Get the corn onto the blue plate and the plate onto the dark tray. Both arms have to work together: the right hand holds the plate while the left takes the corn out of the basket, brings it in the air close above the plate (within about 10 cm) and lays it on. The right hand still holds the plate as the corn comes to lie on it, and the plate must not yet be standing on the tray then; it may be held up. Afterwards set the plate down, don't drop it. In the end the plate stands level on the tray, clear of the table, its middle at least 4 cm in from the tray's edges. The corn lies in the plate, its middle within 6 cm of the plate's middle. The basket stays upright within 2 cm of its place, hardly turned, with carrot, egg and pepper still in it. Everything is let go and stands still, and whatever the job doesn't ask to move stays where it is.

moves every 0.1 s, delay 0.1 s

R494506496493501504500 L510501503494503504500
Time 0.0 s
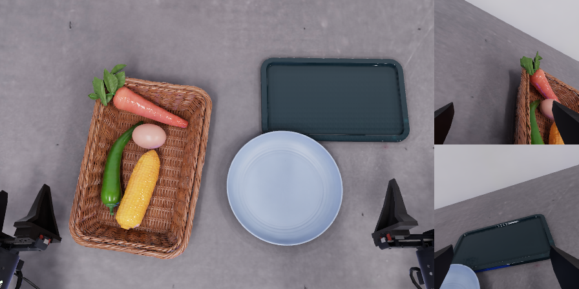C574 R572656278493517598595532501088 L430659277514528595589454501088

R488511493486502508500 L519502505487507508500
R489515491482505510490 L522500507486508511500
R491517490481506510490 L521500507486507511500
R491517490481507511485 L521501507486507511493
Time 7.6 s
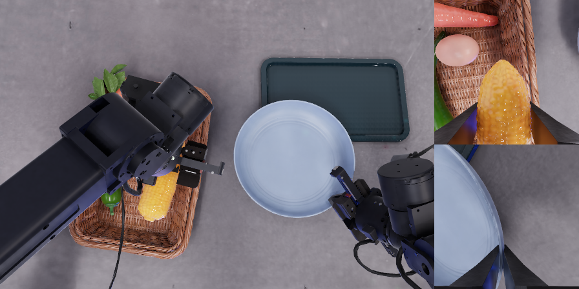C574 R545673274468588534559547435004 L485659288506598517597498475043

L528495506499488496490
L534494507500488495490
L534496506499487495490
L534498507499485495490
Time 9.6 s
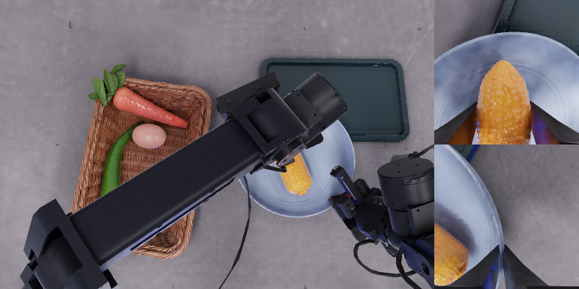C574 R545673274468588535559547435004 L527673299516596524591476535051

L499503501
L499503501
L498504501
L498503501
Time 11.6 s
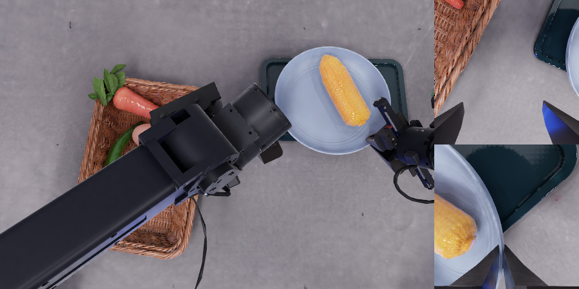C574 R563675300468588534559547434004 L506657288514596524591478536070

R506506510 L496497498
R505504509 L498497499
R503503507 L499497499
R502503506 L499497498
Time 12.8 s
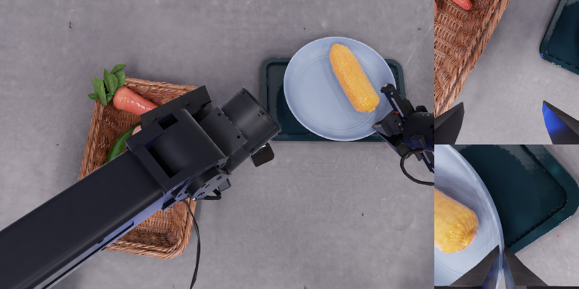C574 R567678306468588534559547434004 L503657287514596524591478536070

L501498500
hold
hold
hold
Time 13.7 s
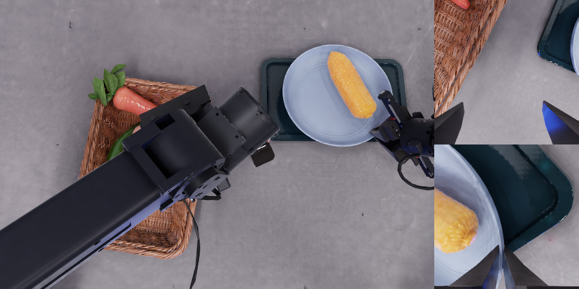C574 R568683305466588533559547434004 L504657287515596524591477535070

R500502501501500499517
R501501499500500499511
R501501498
R501502498
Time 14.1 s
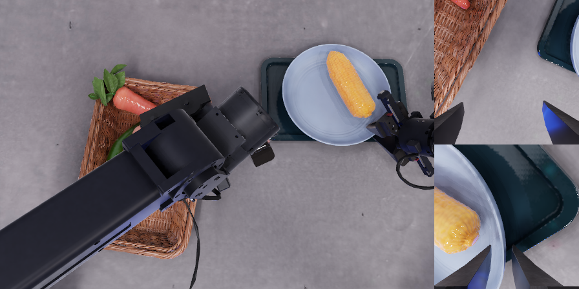C574 R567683306466587535559549436019 L504657287515596524591477535070

R502502498
R501501498
R506489494
R510478489
R514467485499501500525
R515462481499500500525
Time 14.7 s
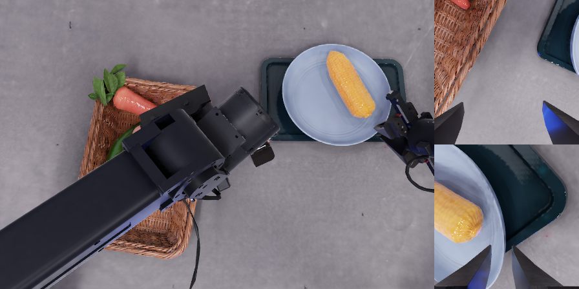C574 R570677304467588536559548436025 L504657287515596524591477535070

R509476486498500500513
R501493492
R498502496
hold
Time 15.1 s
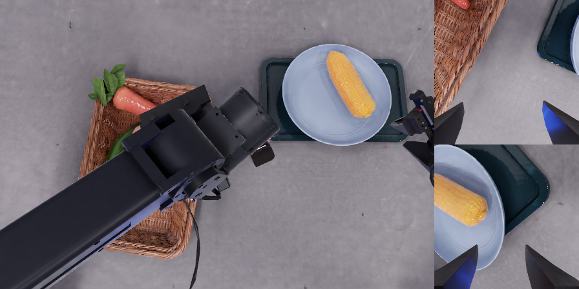C574 R573669300468588535559548435043 L504657287515596524591477535070

hold
hold
hold
hold
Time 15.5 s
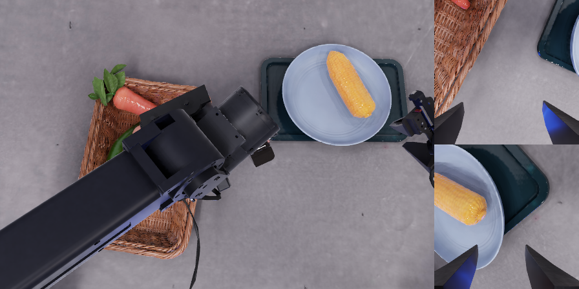C574 R573669300468588535559547435043 L504657287515596524591477535070

hold
hold
hold
hold
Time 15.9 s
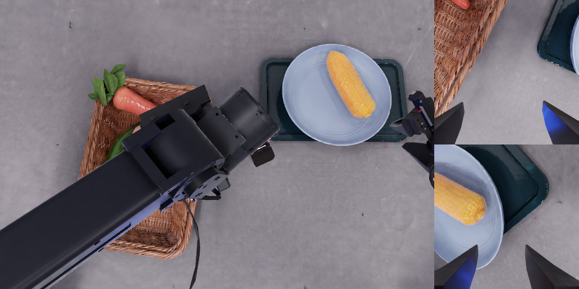C574 R573669300468588534559547435043 L504657287515596524591477535070

hold
hold
hold
hold
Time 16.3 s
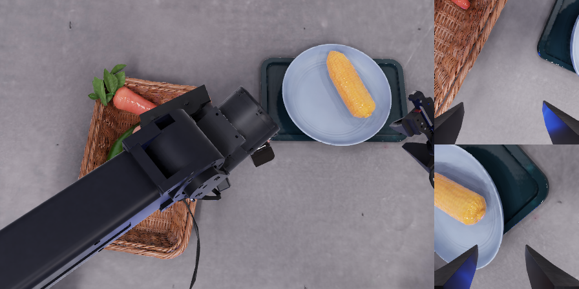C574 R573670300468588534559547435043 L504657287515596524591477535070

done
